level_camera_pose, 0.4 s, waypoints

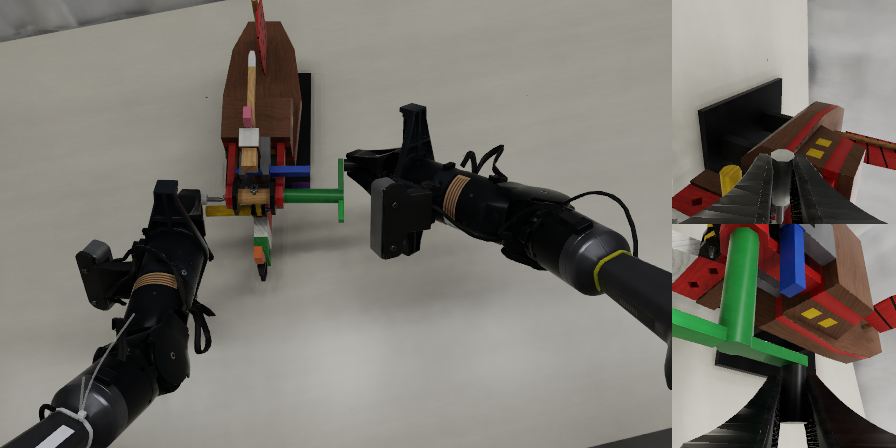R 27 757 335, -71 49 50, -1 -71 70, 12. L -161 763 290, 4 49 87, 1 -87 49, 11. Camera 904, 0 94 33, 100 0 0
R507689334429549550499429570012 L460691323504549587501413549011

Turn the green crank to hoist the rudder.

R507689334429550550499429570001 L460691323504549587501413549000
